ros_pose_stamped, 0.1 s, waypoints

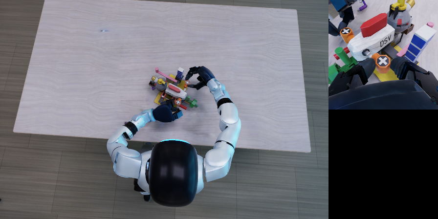R 379 -79 98, -27 78 -57, 94 33 2, 22, tips -16 75 127, -16 105 125, -51 51 54. L 252 -28 83, 54 -60 -59, -29 -79 54, 0, tips -1 80 122, 0 85 126, 43 43 56. Camera 31 27 996, 23 1 -97, 3 -100 0
right_pose: {position: {x: 0.3786, y: -0.0790, z: 0.0981}, orientation: {x: -0.507, y: -0.726, z: -0.274, w: 0.375}}
right_gripper: {position: 0.0222}
right_thumb: {thumb_x: -0.0165, thumb_y: 0.0750, thumb_z: 0.1268}
right_index: {index_x: -0.0156, index_y: 0.1050, index_z: 0.1250}
right_middle: {middle_x: -0.0513, middle_y: 0.0509, middle_z: 0.0535}
left_pose: {position: {x: 0.2517, y: -0.0277, z: 0.0831}, orientation: {x: 0.891, y: -0.049, z: 0.318, w: 0.319}}
left_gripper: {position: 0.0000}
left_thumb: {thumb_x: -0.0014, thumb_y: 0.0800, thumb_z: 0.1221}
left_index: {index_x: 0.0002, index_y: 0.0852, index_z: 0.1263}
left_middle: {middle_x: 0.0428, middle_y: 0.0425, middle_z: 0.0565}

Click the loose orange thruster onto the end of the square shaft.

right_pose: {position: {x: 0.3785, y: -0.0831, z: 0.0965}, orientation: {x: -0.515, y: -0.725, z: -0.268, w: 0.371}}
right_gripper: {position: 0.0000}
right_index: {index_x: -0.0157, index_y: 0.1051, index_z: 0.1251}
right_middle: {middle_x: -0.0513, middle_y: 0.0509, middle_z: 0.0534}
left_pose: {position: {x: 0.2557, y: -0.0296, z: 0.0831}, orientation: {x: 0.892, y: -0.050, z: 0.318, w: 0.319}}
left_thumb: {thumb_x: -0.0014, thumb_y: 0.0801, thumb_z: 0.1220}
left_middle: {middle_x: 0.0427, middle_y: 0.0425, middle_z: 0.0563}
